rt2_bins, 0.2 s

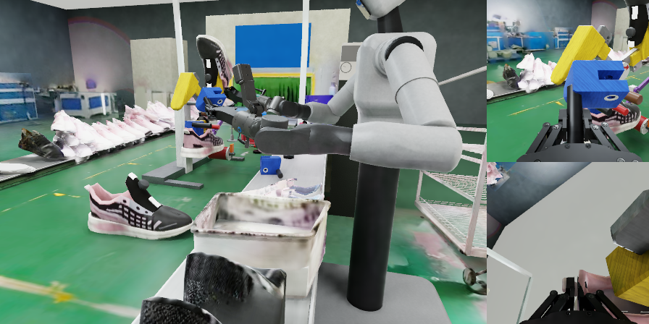R 610 -144 280, 95 -22 22, 5 80 59, 4. L 486 292 251, 80 -58 16, -59 -81 0, 17. Camera 146 1144 328, 27 -93 -25, -96 -28 1

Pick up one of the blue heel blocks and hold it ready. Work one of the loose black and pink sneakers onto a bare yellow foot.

0 128 135 114 146 126 128 255 128 128 128 128 128 128 255
